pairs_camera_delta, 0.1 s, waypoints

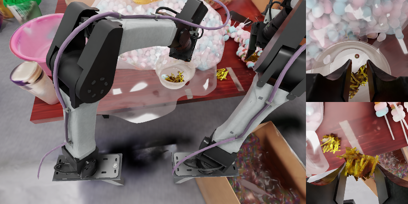R 379 -169 608, 6 20 98, 97 21 -10, 47. L 116 -177 643, 29 -15 94, 91 33 -23, 27. Camera 564, 1 -50 -87

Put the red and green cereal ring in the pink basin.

R: position x=+0 y=+0 z=+0 rotation rx=+0.5 ry=-0.3 rz=-0.3 grip=-3 | L: position x=-2 y=+18 z=+27 rotation rx=-2.7 ry=-2.4 rz=+1.2
